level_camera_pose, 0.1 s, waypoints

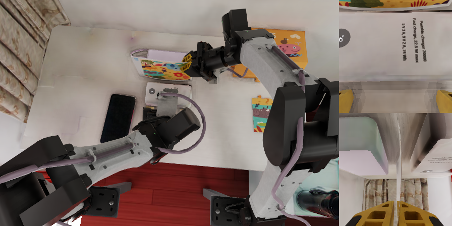R 44 612 306, -79 61 6, -9 -2 -100, 2. L -9 677 187, 5 76 65, 100 1 -8, 84. Camera 698, 0 97 26, 100 0 0
R511653327421561506491498400002 L498669297505576565600501492084

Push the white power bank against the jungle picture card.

R512651330422562505491498400001 L497669297505575566600501491083
